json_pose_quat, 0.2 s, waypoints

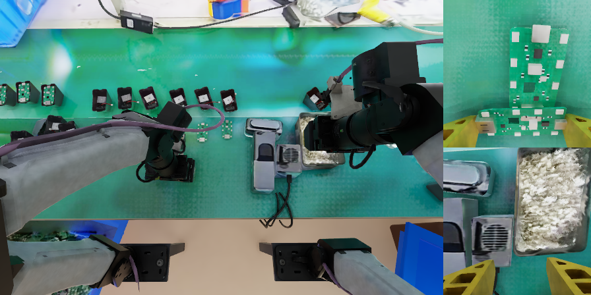R 251 -225 154, 32 0 -95, 0 -100 0, 41. L 212 129 12, -1 0 -100, -6 -100 0, 65. Camera 57 -3 561, 40 0 -92, 0 -100 0
{"right": {"position": [0.251, -0.225, 0.154], "rotation": [0.001, 0.986, 0.000, 0.165], "gripper": 0.041}, "left": {"position": [0.212, 0.129, 0.012], "rotation": [0.000, -1.000, 0.028, 0.006], "gripper": 0.065}}

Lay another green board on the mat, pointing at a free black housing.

{"right": {"rotation": [0.001, 0.986, 0.000, 0.164]}, "left": {"position": [0.210, 0.130, 0.009], "rotation": [0.001, -1.000, 0.028, 0.010], "gripper": 0.054}}
